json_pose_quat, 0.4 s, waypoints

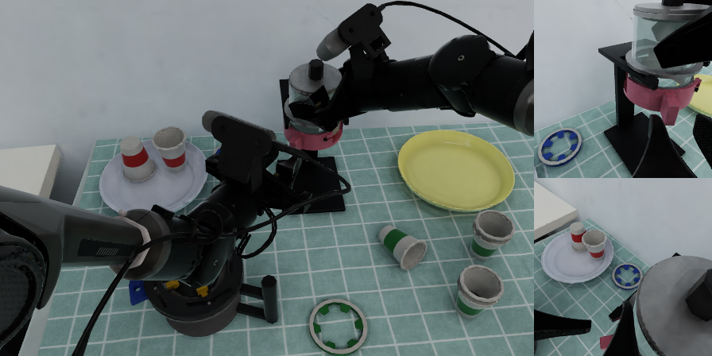R 524 5 206, 54 67 -51, 78 -63 0, 70. L 453 49 159, 84 -51 -21, -52 -86 1, 30. Camera 17 49 586, 68 4 -73, 1 -100 -4
{"right": {"position": [0.524, 0.005, 0.206], "rotation": [0.216, -0.783, -0.374, -0.447], "gripper": 0.070}, "left": {"position": [0.453, 0.049, 0.159], "rotation": [0.173, 0.749, -0.206, 0.606], "gripper": 0.030}}

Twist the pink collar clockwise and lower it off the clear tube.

{"right": {"gripper": 0.057}, "left": {"position": [0.476, 0.036, 0.157], "rotation": [0.173, 0.741, -0.200, 0.617], "gripper": 0.022}}
